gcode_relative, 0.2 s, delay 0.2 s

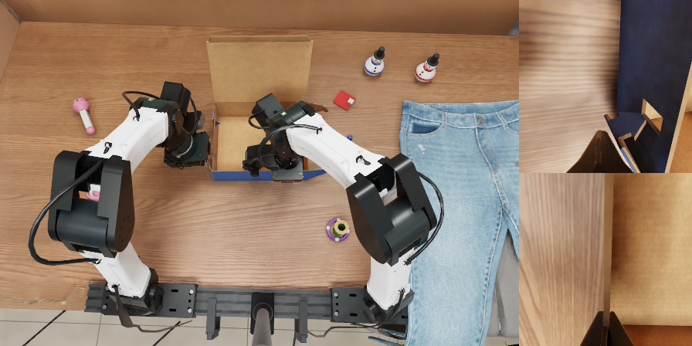R 296 -44 63, -2 0 -100, 100 3 -2, 2. L 318 156 55, -1 -28 -96, 3 -96 28, 0. Camera -8 6 910, 33 1 -94, 3 -100 0

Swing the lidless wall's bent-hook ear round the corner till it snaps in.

T1 G91 G1 X0.0 Y0.0 Z0.0 A0.0 B0.0 C0.0 S0.0
T2 G91 G1 X0.6 Y3.2 Z20.4 A4.9 B0.0 C-0.1 S40.0
